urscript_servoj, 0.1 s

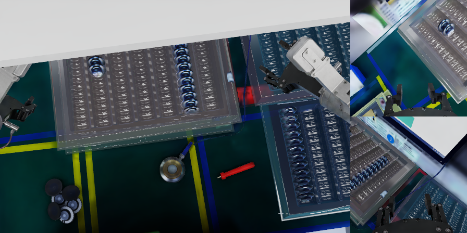R joints -9 21 9 -126 -18 43 57, 437 -185 218, 70 45 -56, 66 -70 26, 54. L joints -4 41 -4 -114 26 62 -69, 440 338 172, 54 -11 -84, -54 -81 -25, 47. Camera 170 49 1021, 22 -3 -98, -12 -99 0
servoj([-0.1494, 0.3718, 0.1618, -2.2076, -0.3065, 0.7498, 0.9994]) # right
rq_move(60) # right
servoj([-0.0671, 0.7076, -0.0732, -1.9855, 0.4624, 1.0864, -1.2078]) # left
rq_move(85) # left

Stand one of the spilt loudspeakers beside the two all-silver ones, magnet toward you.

servoj([-0.1537, 0.3993, 0.1227, -2.2227, -0.3077, 0.6960, 1.0158]) # right
rq_move(65) # right
servoj([-0.1297, 0.8233, 0.0331, -1.9641, 0.4038, 1.1056, -1.2222]) # left
rq_move(86) # left
